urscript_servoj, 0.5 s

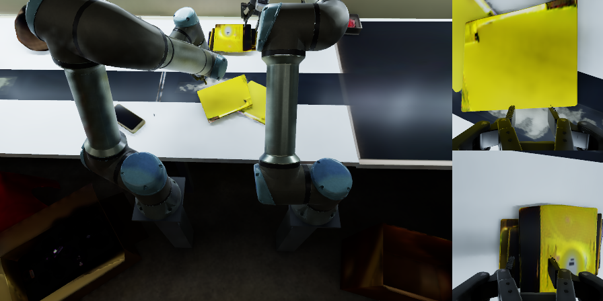R joints 91 -40 55 -106 -78 2, 797 -49 86, 0 22 -97, 0 97 22, 48. L joints 63 -75 122 -146 -99 -45, 504 112 56, 7 -21 -98, -31 93 -22, 48. Camera -338 1 970, 49 3 -87, 4 -100 -2
servoj([1.5944, -0.7020, 0.9670, -1.8467, -1.3529, 0.0408]) # right
rq_move(114) # right
servoj([1.1054, -1.3108, 2.1247, -2.5547, -1.7341, -0.7862]) # left
rq_move(115) # left

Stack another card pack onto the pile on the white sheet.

rq_move(115) # right
servoj([1.0614, -1.4417, 2.3687, -2.6902, -1.7171, -0.8980]) # left
rq_move(116) # left
